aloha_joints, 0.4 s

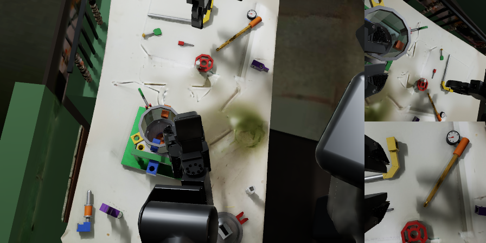R joints 76 -126 -50 -66 45 -65 25, 409 -445 81, -10 -4 -99, 9 99 -5, 34. L joints -92 47 -98 -130 98 36 22, 370 -48 225, 30 -64 -71, -90 -43 0, 17. Camera 304 198 1105, 8 -29 -96, -97 -26 0
[-1.606, 0.829, -1.712, -2.263, 1.711, 0.625, 0.386, 0.21, 1.332, -2.195, -0.873, -1.151, 0.781, -1.134, 0.432, 0.41]

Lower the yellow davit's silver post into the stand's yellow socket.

[-1.606, 0.829, -1.712, -2.263, 1.711, 0.625, 0.386, 0.22, 1.333, -2.183, -0.881, -1.218, 0.972, -1.085, 0.336, 0.42]
